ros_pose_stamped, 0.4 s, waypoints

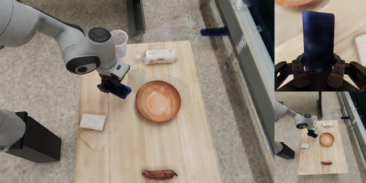R 468 150 96, -1 -1 -100, -56 -83 1, 54. Camera 558 -309 931, 3 45 -89, 100 -8 -1
pose: {position: {x: 0.4679, y: 0.1497, z: 0.0961}, orientation: {x: 0.956, y: -0.293, z: -0.005, w: 0.006}}
gripper: {position: 0.0545}

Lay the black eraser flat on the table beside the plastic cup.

pose: {position: {x: 0.4000, y: 0.3010, z: 0.0724}, orientation: {x: 0.955, y: -0.295, z: -0.002, w: 0.004}}
gripper: {position: 0.0146}
